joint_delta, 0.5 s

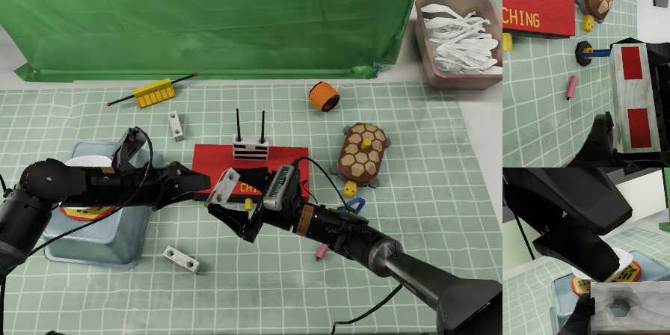R joints 32 88 -38 -48 -56 45, 264 29 244, 34 94 -4, 91 -34 -25, 82. L joints -13 71 -61 -53 60 -4, 258 80 279, 28 -77 -57, -2 -60 80, 52. Camera 6 -30 848, 45 2 -89, 2 -100 -2

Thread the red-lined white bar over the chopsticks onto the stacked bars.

R525468416517696531460 L516520462602504508501
